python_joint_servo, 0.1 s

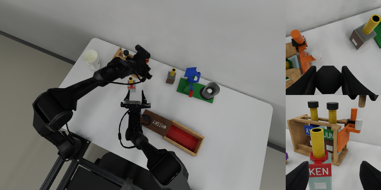R joints 66 134 -74 53 -56 -28, 354 132 114, 90 39 -17, 40 -92 -1, 61. L joints -22 105 -82 3 31 -2, 468 130 194, 60 -22 -77, -34 -94 0, 27. Camera 109 -19 869, 31 14 -94, 42 -91 0
right.servo_j([1.146, 2.331, -1.295, 0.926, -0.978, -0.494])
right.gripper.move(0.061)
left.servo_j([-0.376, 1.827, -1.433, 0.045, 0.542, -0.039])
left.gripper.move(0.027)

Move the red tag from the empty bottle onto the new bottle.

right.servo_j([1.164, 2.355, -1.324, 0.943, -0.944, -0.521])
right.gripper.move(0.062)
left.gripper.move(0.000)
